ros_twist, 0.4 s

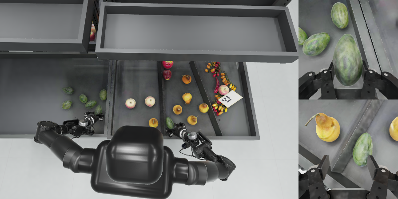R 267 -199 122, 36 44 -82, 61 -77 -15, 71. L 307 355 111, 52 -2 -85, -11 -99 -5, 52. Camera 44 -46 1406, 31 2 -95, 11 -99 2

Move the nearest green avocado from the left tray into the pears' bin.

right_twist: {linear: {x: 0.023, y: 0.113, z: 0.095}, angular: {x: -0.18, y: -0.30, z: 0.79}}
right_gripper: {position: 0.077}
left_twist: {linear: {x: -0.001, y: -0.263, z: 0.045}, angular: {x: 0.15, y: -0.11, z: -1.05}}
left_gripper: {position: 0.011}
